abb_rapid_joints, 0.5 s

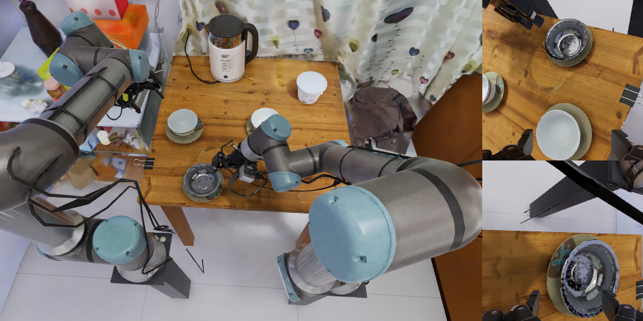R joints 110 -92 141 -149 -62 22, 272 66 93, 0 50 -87, 0 87 50, 73. L joints 88 -93 112 -107 -114 -25, 443 314 229, -5 -41 -91, -42 84 -35, 87. Camera -198 -11 981, 51 2 -86, 5 -100 1
T_ROB_R: MoveAbsJ [109.5,-92.2,141.2,-149.5,-62.1,22.0], vmax, fine, tool0;
T_ROB_R: g_MoveTo 72.8;
T_ROB_L: MoveAbsJ [87.8,-92.7,111.5,-106.8,-114.2,-25.4], vmax, fine, tool0;
T_ROB_L: g_MoveTo 87.4;

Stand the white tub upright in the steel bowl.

T_ROB_R: MoveAbsJ [109.6,-92.4,141.1,-149.5,-62.2,22.1], vmax, fine, tool0;
T_ROB_R: g_MoveTo 87.6;
T_ROB_L: g_MoveTo 87.6;
